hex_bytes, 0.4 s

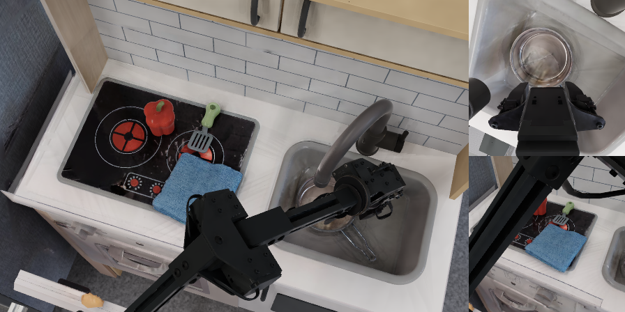R 169 850 256, -14 99 3, 98 14 15, 50. Camera 919, 0 92 38, 100 0 0

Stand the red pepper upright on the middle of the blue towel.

76F4636EE7928B878C003
